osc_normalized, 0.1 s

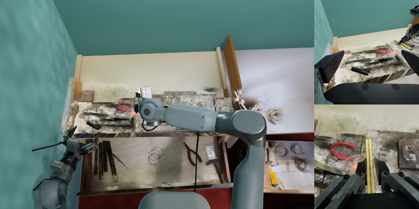R 586 128 52, 47 22 -86, 23 -96 -12, 15. L 423 339 164, 94 -24 -26, -25 -97 -1, 101. Camera 29 27 1190, 45 2 -89, 1 -100 -1

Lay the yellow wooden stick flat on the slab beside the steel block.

[0.033, -0.003, -0.030, 0.005, -0.002, -0.013, 1.00, 0.000, 0.000, 0.000, 0.000, 0.000, 0.000, -1.00]
